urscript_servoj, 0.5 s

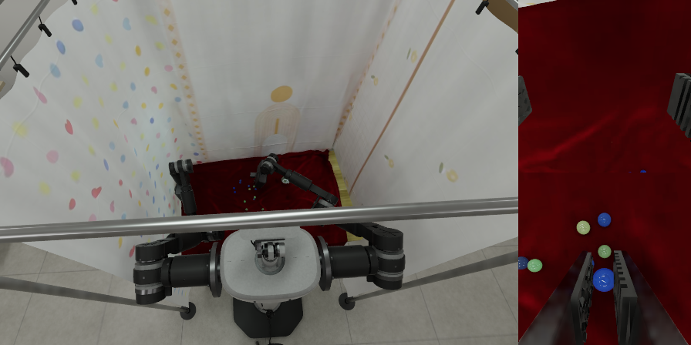R joints -52 107 -145 64 30 -81 157, 567 34 72, 5 34 -94, 99 -17 -1, 12. L joints -115 -108 88 -105 22 128 -79, 490 421 122, 1 0 -100, 100 -4 1, 80. Camera -165 23 1429, 51 -1 -86, -5 -100 -2
servoj([-0.9074, 1.8682, -2.5267, 1.1150, 0.5236, -1.4105, 2.7385]) # right
rq_move(216) # right
servoj([-2.0112, -1.8831, 1.5304, -1.8326, 0.3807, 2.2301, -1.3801]) # left
rq_move(0) # left

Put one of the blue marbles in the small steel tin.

servoj([-0.8708, 1.7438, -2.4803, 1.1888, 0.4856, -1.6827, 2.6741]) # right
rq_move(235) # right
servoj([-2.0157, -1.8791, 1.5275, -1.8271, 0.3784, 2.2288, -1.3797]) # left
